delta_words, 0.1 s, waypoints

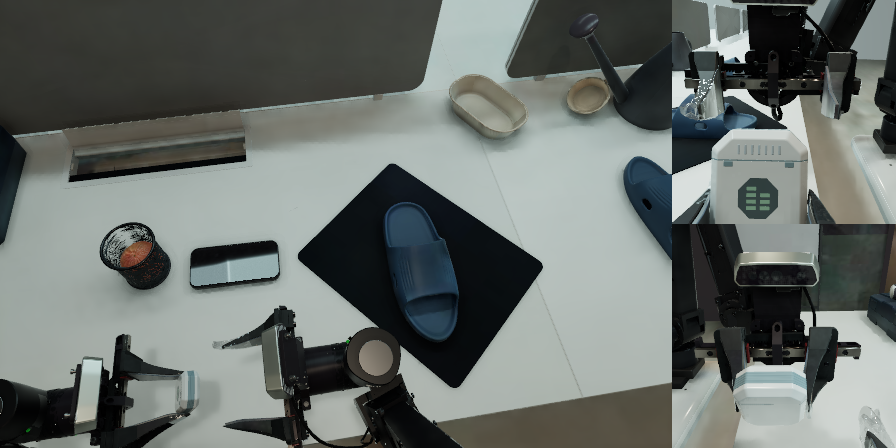R -134 565 88, -99 -4 -16, -16 2 99, 86. L -198 589 80, 99 -1 15, 15 -1 -99, 44. Camera 759, 0 87 49, 100 0 0

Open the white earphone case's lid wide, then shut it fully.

R left 9 up 1 near 1 tipaway 0 close 31 L right 0 tipaway 0 close 44
